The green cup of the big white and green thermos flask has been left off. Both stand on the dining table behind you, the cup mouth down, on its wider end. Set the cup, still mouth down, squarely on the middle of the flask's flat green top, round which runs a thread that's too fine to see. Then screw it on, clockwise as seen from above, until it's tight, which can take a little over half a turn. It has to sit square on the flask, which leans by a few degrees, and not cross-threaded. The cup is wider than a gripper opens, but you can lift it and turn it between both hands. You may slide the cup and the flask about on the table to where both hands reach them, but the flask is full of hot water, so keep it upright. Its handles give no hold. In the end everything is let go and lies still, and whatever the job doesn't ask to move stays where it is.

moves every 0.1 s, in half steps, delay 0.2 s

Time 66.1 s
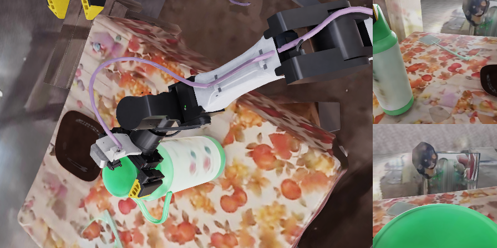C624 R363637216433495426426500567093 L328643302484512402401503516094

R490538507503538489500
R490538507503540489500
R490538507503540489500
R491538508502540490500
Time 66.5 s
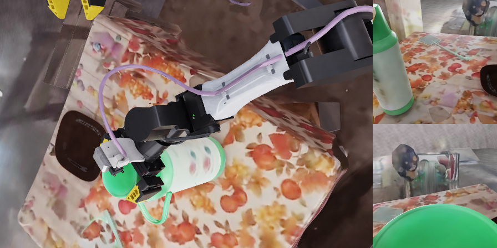C624 R363637216421494440439501580093 L328643302484512402401503516094

R491538508503540492500
R493538510504540490500
R490550512506542489500
R488562517507544485500
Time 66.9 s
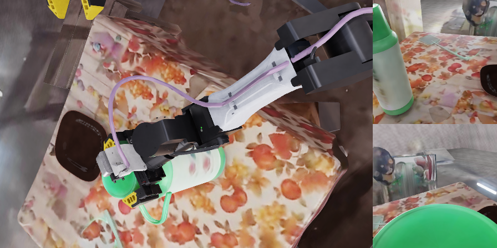C624 R362637216412494453453502588093 L328643302484512402401503516094

R488568522507546485500
R487574524509546483500
R487572524510544485500
R485572522512542483500
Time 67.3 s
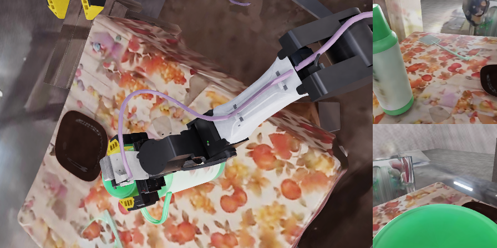C624 R363637216405494470470504595093 L328643302484512402401503516094

R485570519512542483500
R484572518513542482500
R485562517512532483500
R488550514512522486500
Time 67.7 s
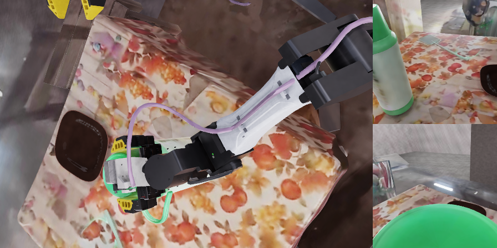C624 R363637217401493486486506599093 L328643302484512402401503516094

R491534508510510490500
R494518500509504492500
R494508497509500495500
R497498494507498496500
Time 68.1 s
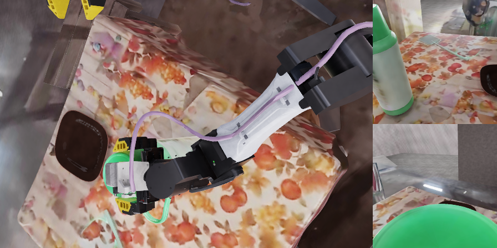C624 R363637217400493493493506600093 L328643302484512402401503516094

R496498496507498499500
R497498494507498499500
R497498494507498499500
R497498494506498500500
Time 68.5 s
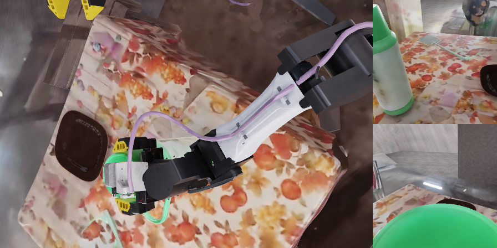C624 R363637217400495493493506600093 L328643302484512402401503516094

R497498494506498500500
R497498494506498500500
R499498496506498500500
R499498496506498500500
